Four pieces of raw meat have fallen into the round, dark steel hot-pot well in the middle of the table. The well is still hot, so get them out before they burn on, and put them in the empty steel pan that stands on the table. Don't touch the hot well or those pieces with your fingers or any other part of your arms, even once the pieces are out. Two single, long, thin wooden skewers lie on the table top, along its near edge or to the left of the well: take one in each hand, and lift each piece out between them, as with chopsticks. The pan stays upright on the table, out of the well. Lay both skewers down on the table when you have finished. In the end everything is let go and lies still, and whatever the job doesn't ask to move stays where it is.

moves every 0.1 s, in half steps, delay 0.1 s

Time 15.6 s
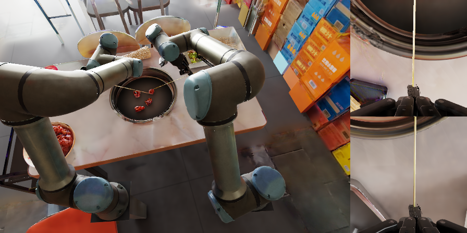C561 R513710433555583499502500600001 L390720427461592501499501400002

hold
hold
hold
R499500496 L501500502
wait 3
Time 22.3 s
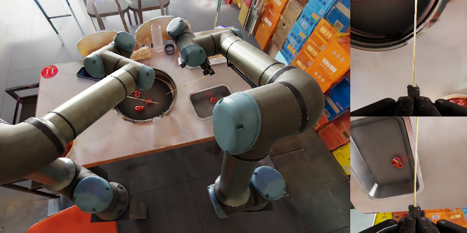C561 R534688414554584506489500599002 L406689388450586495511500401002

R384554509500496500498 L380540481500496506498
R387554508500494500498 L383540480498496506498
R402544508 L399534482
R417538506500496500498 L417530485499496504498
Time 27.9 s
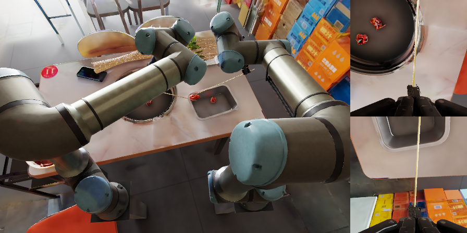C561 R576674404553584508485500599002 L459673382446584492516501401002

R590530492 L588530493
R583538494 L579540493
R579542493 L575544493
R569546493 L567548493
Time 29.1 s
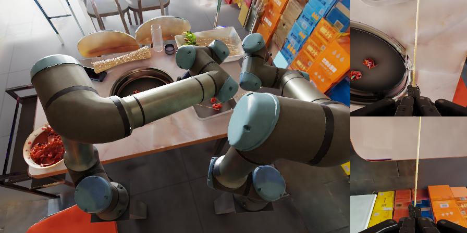C561 R605693401553584509485499599002 L488691380447584492516501401002

R502504499 L499504498
hold
hold
hold
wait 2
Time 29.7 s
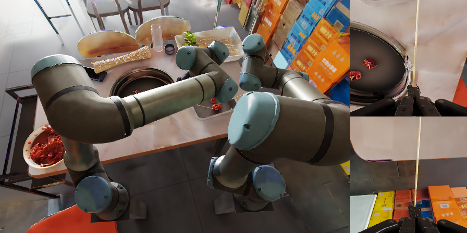C561 R605693401553584509485500599002 L488692380446584492516501401002

hold
hold
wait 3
R494494505 L501500496
R491488508501500496498 L500500492
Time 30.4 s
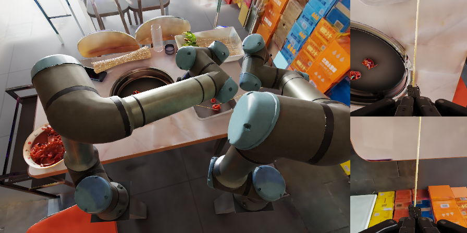C561 R605693401553584508485500599002 L488692380446584492516500401002

R487480515502498494498 L502496486
R487474515502498492498 L501488484500498500498
R489458517502494492498 L501472482500494500498
R489446517500492492498 L501460482500492500498
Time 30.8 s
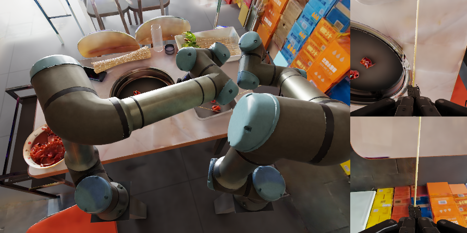C561 R603690403556582510484499599002 L488691377446584491516500401002

R482434526501488496498 L492442479501488498498
R474434532500488500498 L480434477501488498498
R446440540501486502498 L451436481501486498498
R424450544500486500498 L431446486501486498498
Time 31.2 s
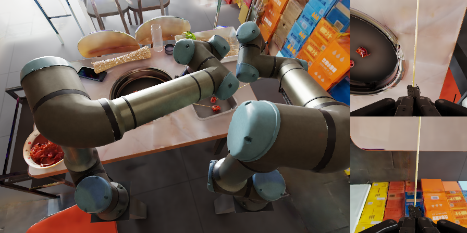C561 R599679408557581514477500597002 L486681374446584488523500403002

R390470553500486500498 L398468490501484498498
R375486556500486500498 L381484493500484500498
R359498560499486502498 L368496496500486500498
R357500559499486502498 L367496498500486500498
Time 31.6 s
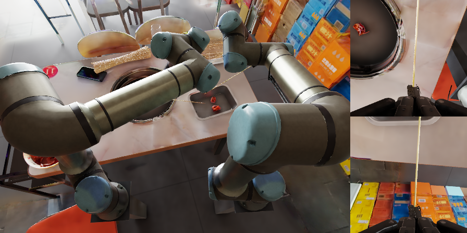C561 R580674417555581519469500595002 L467676372448584483532500405002

R357506559499486502498 L369502498501486498498
R357512557500486500498 L371508497500486500498
R362524555500486500498 L378520497502486501498
R366532556500486500498 L383530494502486501498
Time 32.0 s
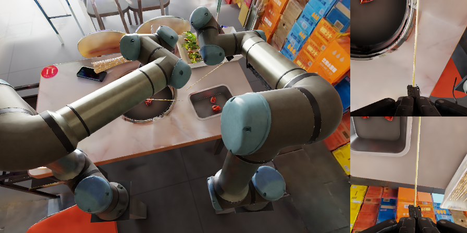C561 R554675428553582523460500592002 L443677371450584478540500408002

R373546554499486502498 L391544494502486499498
R375554554499486502498 L393550493501486498498
R376562552499486502498 L398556492500486500498
R376562552499486502498 L400558493500486500498
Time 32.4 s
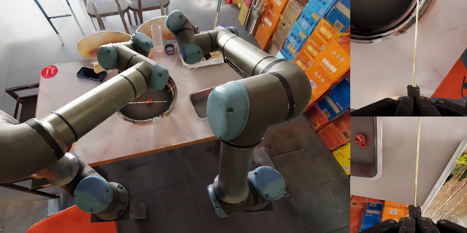C561 R531684438550582527452500588002 L423685370452584474548500412002

R378562551499486502498 L402558492500486500498
R380560552499486502498 L404556492500486500498
R395550544500488500498 L418548494500488500498
R410542536500490500498 L432542496500490500498
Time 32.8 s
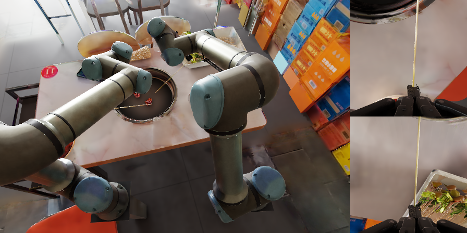C561 R509695448547583531445500583002 L406696368454584470556500417002

R441528522500494500498 L457526498
R460520515 L470518497
R482508505 L487506500
R491502502 L493502502
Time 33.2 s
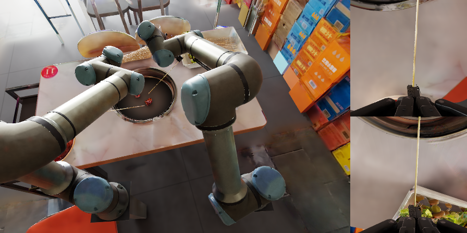C561 R499700452546583533442500581002 L398701367456584468559500419002

hold
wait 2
R496504486 L505502512
R492510472 L510504522
R481528467 L521524527
